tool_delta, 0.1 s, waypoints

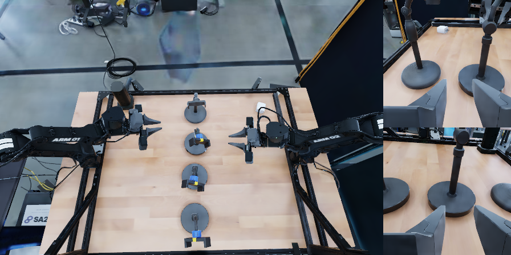R 165 809 318, -94 31 14, 11 -11 99, 25. L -142 780 373, 93 29 22, 22 3 -97, 23. Camera 923, 0 91 42, 100 0 0

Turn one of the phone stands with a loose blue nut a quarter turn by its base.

R478488530506488502475 L468504540491487503477
